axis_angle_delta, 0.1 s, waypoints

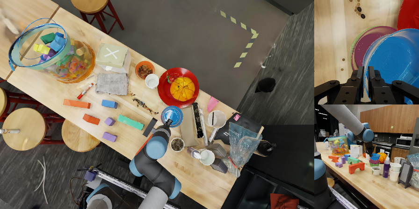R 509 -17 138, 34 -5 -94, 92 -17 34, 5. Camera 497 30 1078, 11 4 -99, 38 -92 0

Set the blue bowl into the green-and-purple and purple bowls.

position: -0.1 -0.1 -4.8; rotation: -0.73 0.44 -0.53 0.2; gripper: 0.0
